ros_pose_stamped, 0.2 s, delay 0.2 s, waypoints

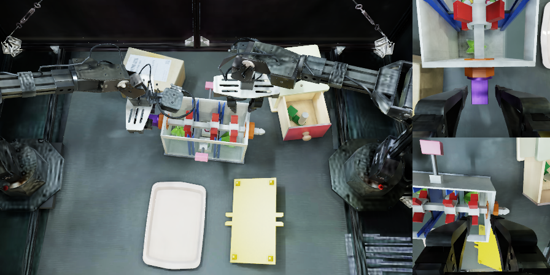R 127 -119 181, -2 -1 -100, -4 -100 1, 27. L 129 121 112, -2 -21 -98, -99 13 -1, 39. Camera -308 -24 1066, 37 0 -93, 0 -100 0
right_pose: {position: {x: 0.1265, y: -0.1186, z: 0.1808}, orientation: {x: 1.000, y: -0.020, z: -0.010, w: 0.004}}
right_gripper: {position: 0.0268}
left_pose: {position: {x: 0.1294, y: 0.1210, z: 0.1121}, orientation: {x: 0.657, y: -0.746, z: 0.072, w: 0.075}}
left_gripper: {position: 0.0390}

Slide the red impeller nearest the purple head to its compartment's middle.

right_pose: {position: {x: 0.1481, y: -0.2330, z: 0.1616}, orientation: {x: 0.989, y: 0.144, z: -0.026, w: 0.012}}
right_gripper: {position: 0.0256}
left_pose: {position: {x: 0.1340, y: 0.1013, z: 0.1864}, orientation: {x: 0.490, y: -0.870, z: 0.033, w: 0.046}}
left_gripper: {position: 0.0308}
